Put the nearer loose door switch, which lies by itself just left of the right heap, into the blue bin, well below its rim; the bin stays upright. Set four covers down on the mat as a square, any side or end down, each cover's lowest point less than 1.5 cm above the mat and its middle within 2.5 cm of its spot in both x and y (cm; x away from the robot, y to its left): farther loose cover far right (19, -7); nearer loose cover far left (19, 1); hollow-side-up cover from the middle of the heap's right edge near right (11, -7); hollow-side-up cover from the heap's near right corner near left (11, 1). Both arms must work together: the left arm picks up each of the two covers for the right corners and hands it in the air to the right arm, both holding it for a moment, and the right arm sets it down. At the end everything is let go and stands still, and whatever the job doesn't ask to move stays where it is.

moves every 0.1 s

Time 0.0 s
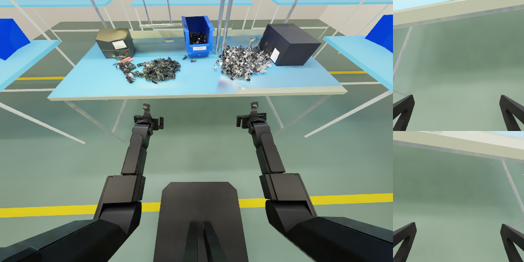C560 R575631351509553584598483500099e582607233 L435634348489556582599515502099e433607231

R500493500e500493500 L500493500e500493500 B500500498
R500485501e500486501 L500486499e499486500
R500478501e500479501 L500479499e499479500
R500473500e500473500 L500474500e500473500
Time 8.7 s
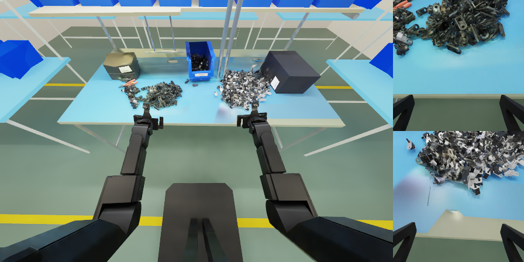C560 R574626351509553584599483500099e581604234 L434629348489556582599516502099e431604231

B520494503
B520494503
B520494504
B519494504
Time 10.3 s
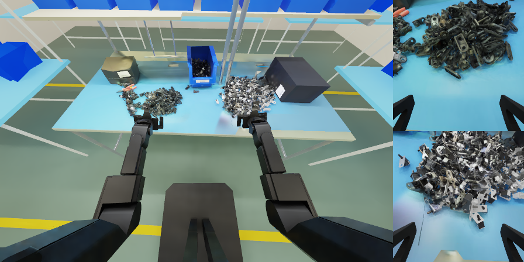C561 R570632354510553584599483500099e577609236 L430634351489556582599516502099e427609234

B519493503
B520494503
B520494503
B520494503
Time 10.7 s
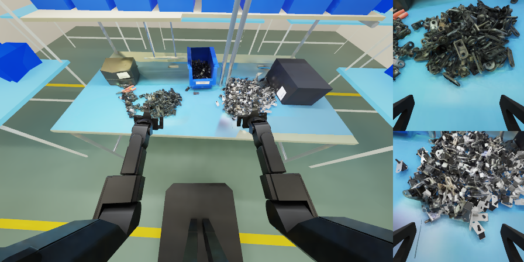C560 R577632350510553584599483499099e584609232 L437635348490556582599516502099e434609231

B520494503
B520494503
B520494504
B520494503
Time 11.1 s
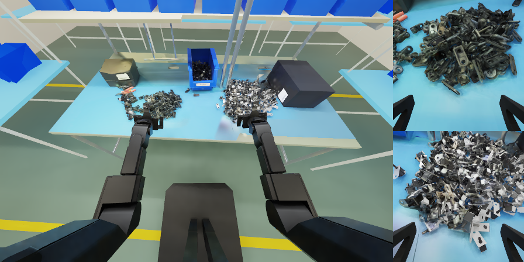C560 R576629353510553584599483499099e583606236 L436632351490556582599516502099e433606234

B519493503
B519493503
B519493503
B520494503
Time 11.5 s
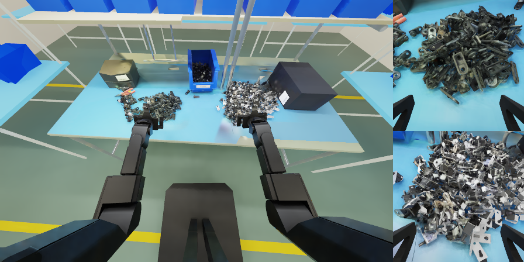C561 R572630351509553584599483500099e580607234 L432633348489556582599516502099e430608231

B520494503
B520494503
B520494504
B520494503
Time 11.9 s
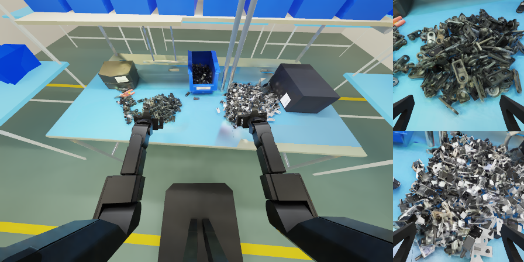C560 R574626355510553584599483499099e581603237 L434629352490556582599516502099e431603236

B520494503
B520494503
B519493503
B519493504
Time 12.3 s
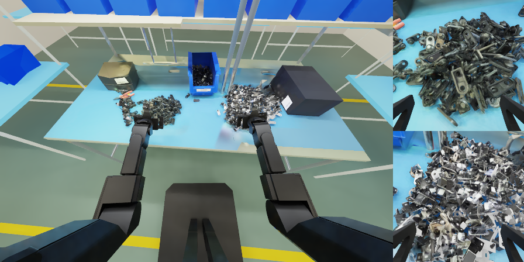C561 R574631347510553584598483499099e580608229 L434634346490556582599516501099e429608229

B519493503
B519494503
B520494503
B520494503
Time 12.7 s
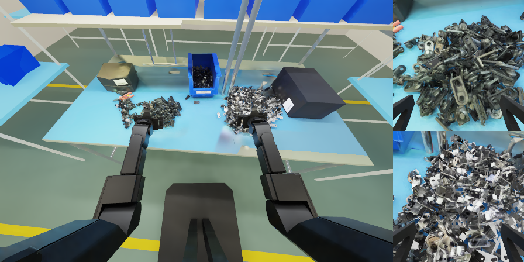C560 R576629351511553584598483498099e581606234 L436631351491556582599516501099e431606234

B520494504
B520494504
B520494503
B520493503
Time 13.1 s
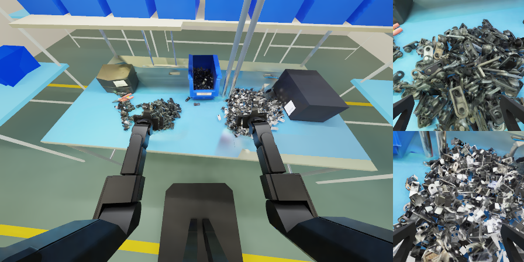C560 R575629349511553584598483499099e581606232 L435631348490556582599516501099e431606231

B519493503
B519493503
B519494503
B520494503
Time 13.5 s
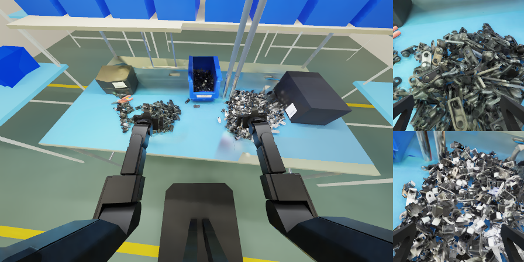C560 R577630351510553584599483499099e583607233 L437632349490556582599516502099e433607232

B520494503
B520494503
B520493503
B519493503
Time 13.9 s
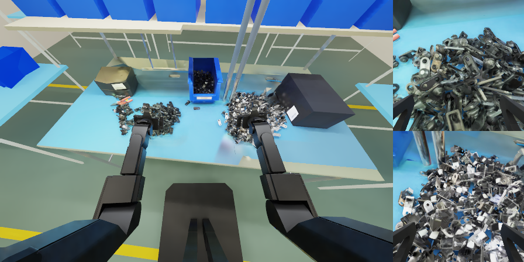C560 R577631353510553584599483499099e584608236 L437633351490556582599516501099e433608234

B519493503
B519494503
B520494504
B520494504
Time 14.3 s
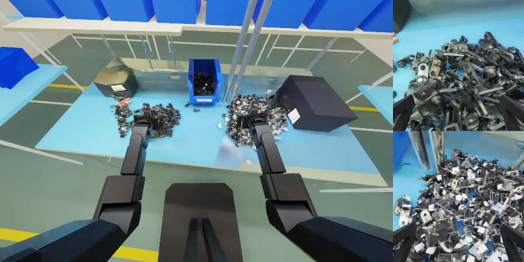C561 R576627351509553584599483500099e584604233 L436629347489556582599516502099e433604230

B520494503
B520494503
B520493503
B519493503
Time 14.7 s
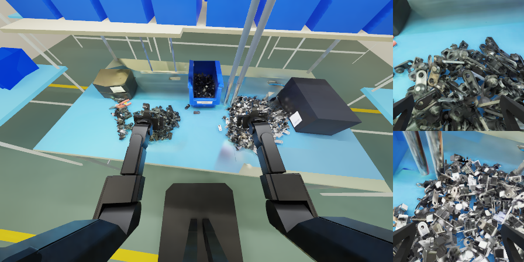C561 R578634350510553584599483500099e586611233 L439636347489556582599516502099e435611230

B519493503
B519494503
B519494503
B520494503
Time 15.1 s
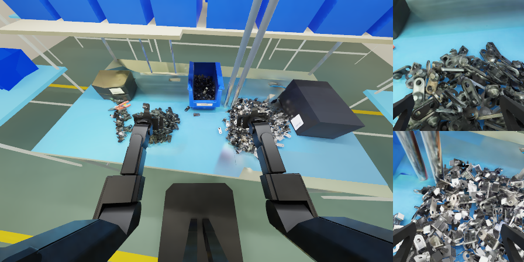C560 R574630351510553584599483500099e582607233 L435632348489556582599516502099e431607231

B520494504
B520494503
B520493503
B520493503
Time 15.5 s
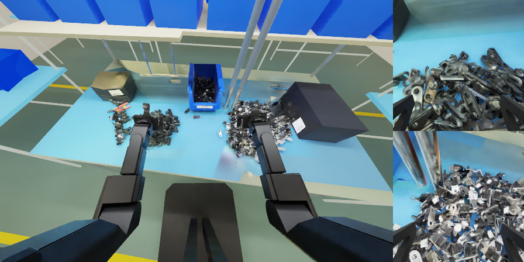C560 R575629350510553584599483499099e582606233 L435632348490556582599516502099e431606231

B519493503
B519494503
B519494504
B519494503
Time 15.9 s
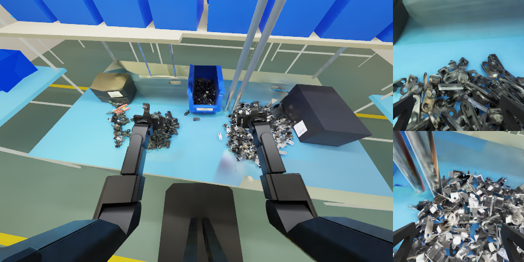C560 R573629350510553584599483500099e581606233 L434631347489556582599516502099e430606231

B520494503
B520493503
B520493503
B520493503
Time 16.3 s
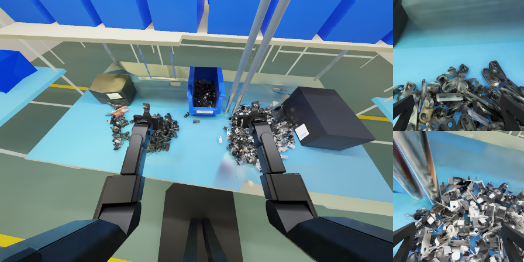C560 R574629352509553584599483500099e582606235 L434632348489556582599516503099e432606231

B520494503
B519494504
B519494504
B514495503
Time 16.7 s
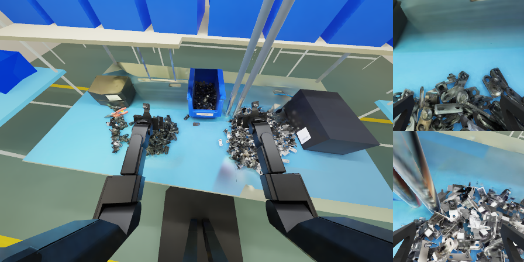C561 R576631350510553584599483499099e582608232 L436633348490556582599516502099e432608230

B510496501
B506497500
hold
hold
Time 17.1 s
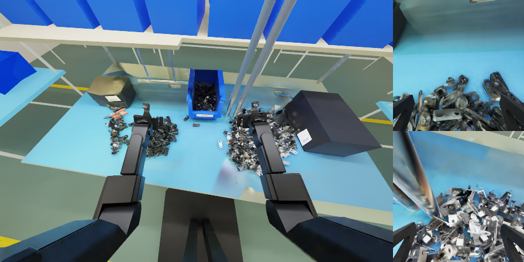C560 R576628351509553584599483500099e583605233 L436630348489556582599516502099e433605231

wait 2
L504498503500501500500e498498503
L515494510501505498500e493496510
L531489518502511496500e486492520
L540483526503515497500e479487531
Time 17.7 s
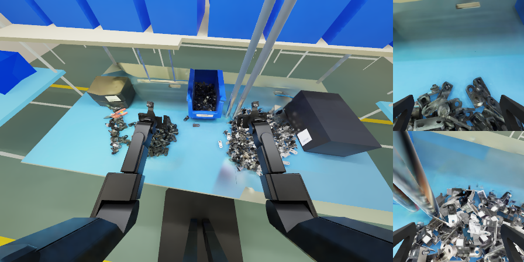C560 R576628351509553584599483500099e583605233 L445628351500555584599510493099e429603235

L547483526501519497500e474483539
L551491519498521497500e472478541
L547497512497520499500e470474542
L540503505494520501500e470470542
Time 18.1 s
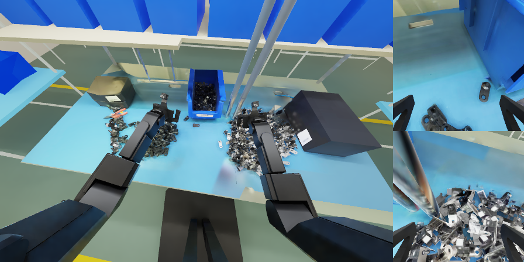C560 R576628351509553584599483500099e583605233 L468623357529555578593502464099e419595250

L529510498492518502500e472467539
L515515495491515504500e473466535
L504520491490513505500e476466531
L495520491490509505500e479468525
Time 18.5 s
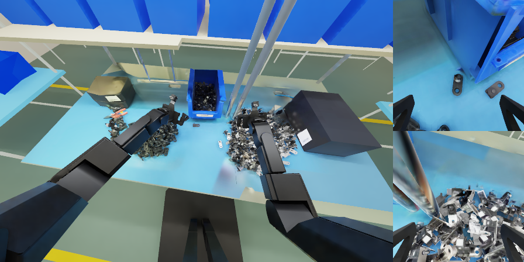C560 R576628351509553584599483500099e583605233 L477629353545565562583496445099e409583263

L487518492492506506500e483472520
L485514495494504505500e487478514
L486509499496501503500e492486509
L490504503e496492505
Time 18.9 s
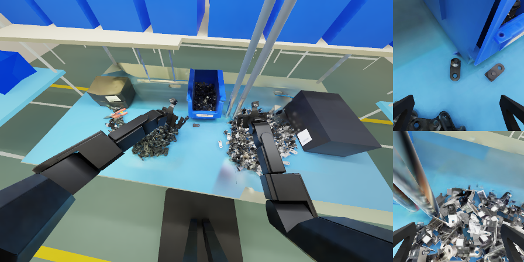C560 R576628351509553584599483500099e583605233 L475633350545571554580494440099e405577268

L493501504
L494499504
L493498505
L493498505
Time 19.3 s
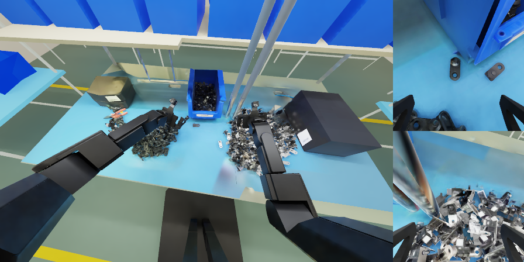C560 R576628351509553584599483500099e583605233 L475634350545571554580494440099e405576268

L494499504
L497500501
L499500500
hold
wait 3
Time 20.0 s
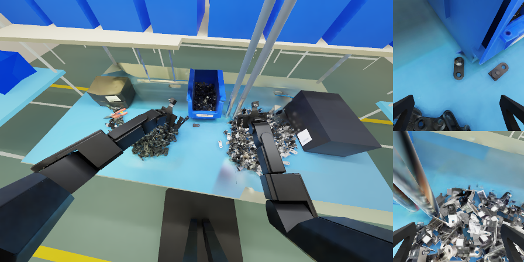C560 R576628351509553584599483500099e583605233 L473634351544571554580495441099e405576269

L505512505499501501460
L509524509499503502460
L512528511498502502460
L513522507498502501470
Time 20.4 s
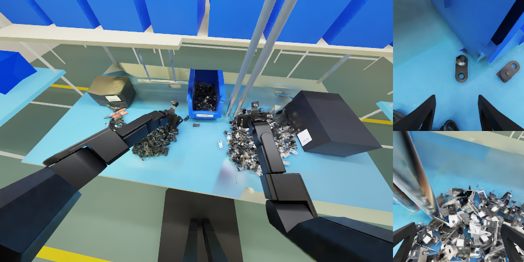C560 R576628351509553584599483500099e583605233 L475642354545573552579495439043e409577273

L511516508499501501486
L509512509
L511509508
L510505504
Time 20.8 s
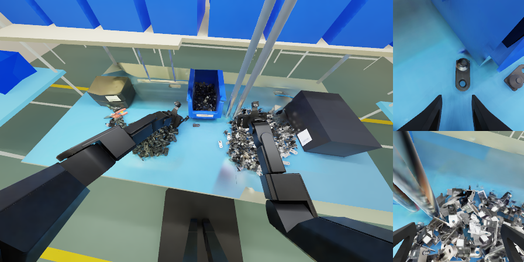C560 R576628351509553584599483500099e583605233 L477647357544573552579495439034e414578276

L508505503
L508505503
L511504504
L512504504
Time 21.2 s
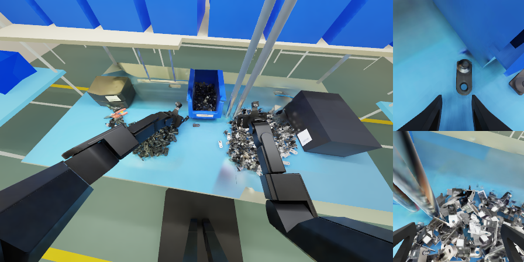C560 R576628351509553584599483500099e583605233 L478649358544574552579495439034e416578277

L510504504
L509504504
L508502502
L507500501
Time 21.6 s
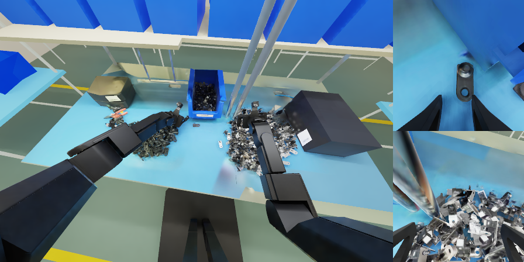C560 R576628351509553584599483500099e583605233 L479651360544574552579495440034e419578279

L508498500
L508498500
L508498500
L508498500
L506498500
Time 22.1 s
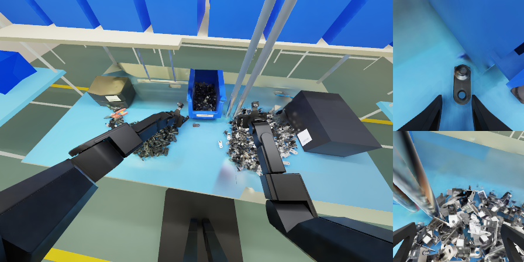C560 R576628351509553584599483500099e583605233 L480651360544574551579495439034e419578279

L503499500
hold
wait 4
L502501500
L504503501
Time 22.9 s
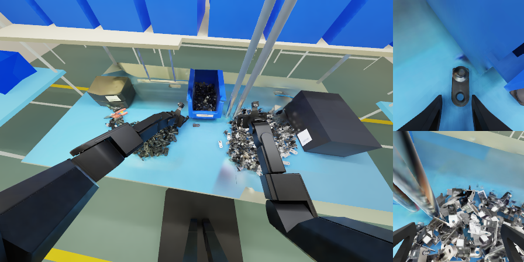C560 R576628351509553584599483500099e583605233 L481651360544573552579496439034e420579279

L505504502500500499500
L505505502
L501504502
L500503500
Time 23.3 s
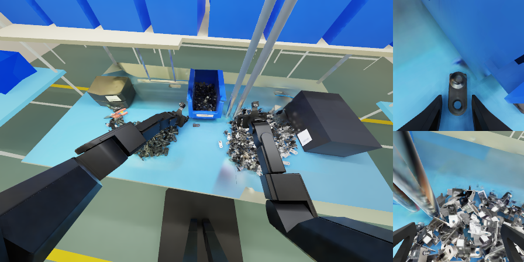C560 R576628351509553584599483500099e583605233 L483652361545573552579495438034e422579281

L500503498
L500503498499500500467
L500503498499500500467
L501502496499500500481
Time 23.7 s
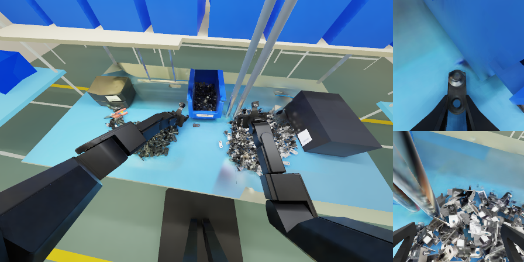C560 R576628351509553584599483500099e583605233 L482652362545572552579495439020e422579281

L502502496500500500482
L502501497500501500482
L502501496
L501501497
L501501497
L501501497
L501501498
L501501497
L501501497
L501501497
R492497494500496504460 L497496492
R485495488500491509460 L493490487
